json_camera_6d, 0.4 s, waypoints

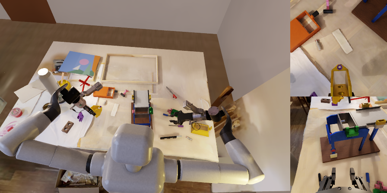R 173 138 1115, -86 14 49, 19 -81 56, 31. L -345 96 1142, 15 40 90, 72 58 -38, 42. Camera 1152, 3 -57 -82
{"right": {"position": [0.173, 0.138, 1.115], "rotation": [-0.476, -0.575, -0.666, 0.186, -0.806, 0.562], "gripper": 0.031}, "left": {"position": [-0.345, 0.096, 1.142], "rotation": [0.678, -0.708, 0.197, 0.719, 0.582, -0.379], "gripper": 0.042}}

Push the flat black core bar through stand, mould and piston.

{"right": {"position": [0.281, 0.246, 1.168], "rotation": [-0.709, -0.348, -0.614, -0.091, -0.818, 0.568], "gripper": 0.032}, "left": {"position": [-0.345, 0.096, 1.142], "rotation": [0.677, -0.709, 0.198, 0.720, 0.582, -0.379], "gripper": 0.030}}
